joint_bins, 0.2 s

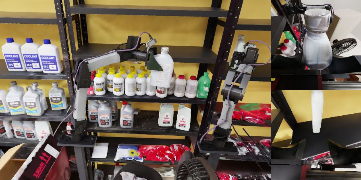R joints -34 78 73 2 -19 -1, 399 -606 576, 96 -26 -5, -26 -97 -1, 86. L joints -54 101 109 -17 50 6, 179 -67 617, -25 -96 -10, -97 25 1, 62. Camera -806 45 986, 88 3 -47, 4 -100 2

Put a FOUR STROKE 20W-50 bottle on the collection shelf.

125 106 116 118 128 127 255 128 128 128 128 128 128 69
